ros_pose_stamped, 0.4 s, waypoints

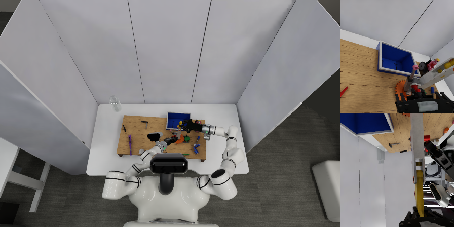R 406 -83 343, 20 98 0, -98 20 0, 14. L 375 -38 188, 63 -49 -61, -15 -84 52, 12. Camera -162 13 1510, 48 -2 -87, -1 -100 2
right_pose: {position: {x: 0.4057, y: -0.0833, z: 0.3433}, orientation: {x: -0.446, y: 0.549, z: 0.447, w: 0.547}}
right_gripper: {position: 0.0137}
left_pose: {position: {x: 0.3746, y: -0.0379, z: 0.1879}, orientation: {x: 0.895, y: 0.025, z: 0.342, w: 0.283}}
left_gripper: {position: 0.0123}

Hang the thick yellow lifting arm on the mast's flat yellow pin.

right_pose: {position: {x: 0.4051, y: -0.0825, z: 0.3332}, orientation: {x: -0.446, y: 0.548, z: 0.449, w: 0.546}}
right_gripper: {position: 0.0000}
left_gripper: {position: 0.0000}
